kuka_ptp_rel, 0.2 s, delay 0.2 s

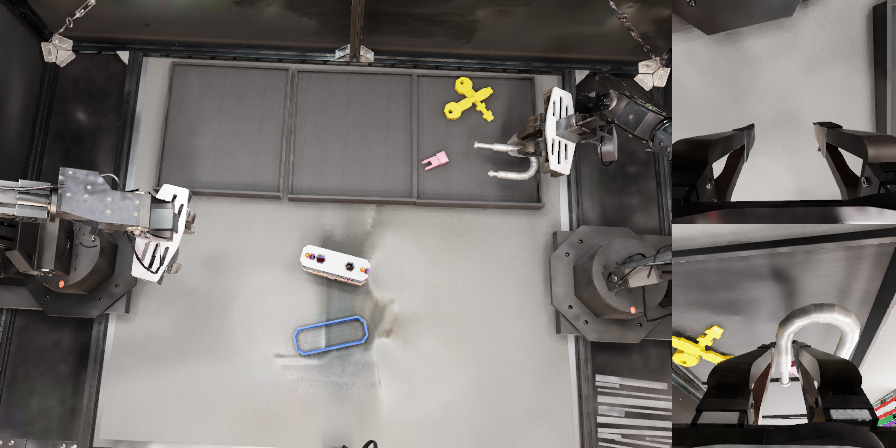R joints -71 -10 51 34 43 89, 233 -299 64, 2 43 -90, -100 8 1, 12. L joints 3 -25 52 2 64 -164, 12 273 103, -1 -1 -100, 98 -21 0, 48. Camera -164 10 1061, 23 1 -97, 5 -100 0

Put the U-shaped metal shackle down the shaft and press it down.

R: PTP_REL {A1 -1.06, A2 -3.01, A3 0.06, A4 1.61, A5 1.14, A6 -9.13}
R: GRIP(0.0)
L: GRIP(48.8)
